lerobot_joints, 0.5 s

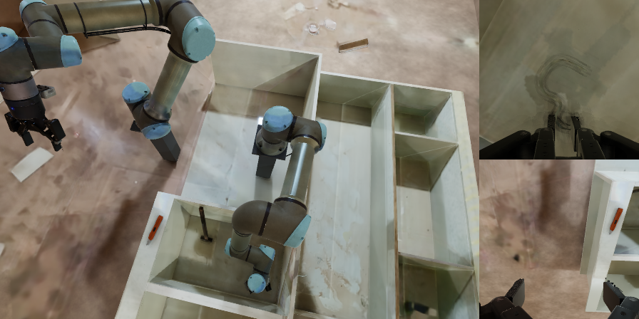R joints 44 -127 111 -96 -70 -42, 375 -370 881, 49 -1 -87, -1 100 -2, 87. L joints 83 -13 88 -158 -79 -133, 596 416 67, -11 20 -97, -81 -58 -3, 20. Camera 574 270 1586, -37 -8 -93, -21 98 0
{"right_j1.pos": 43.9, "right_j2.pos": -127.1, "right_j3.pos": 110.6, "right_j4.pos": -96.1, "right_j5.pos": -70.0, "right_j6.pos": -41.8, "right_grip.pos": 100, "left_j1.pos": 83.1, "left_j2.pos": -12.7, "left_j3.pos": 87.9, "left_j4.pos": -158.0, "left_j5.pos": -79.4, "left_j6.pos": -133.0, "left_grip.pos": 22}

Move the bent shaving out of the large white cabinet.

{"right_j1.pos": 43.9, "right_j2.pos": -127.1, "right_j3.pos": 110.6, "right_j4.pos": -96.1, "right_j5.pos": -70.0, "right_j6.pos": -41.8, "right_grip.pos": 100, "left_j1.pos": 82.6, "left_j2.pos": -21.5, "left_j3.pos": 94.6, "left_j4.pos": -155.8, "left_j5.pos": -79.5, "left_j6.pos": -133.5, "left_grip.pos": 12}
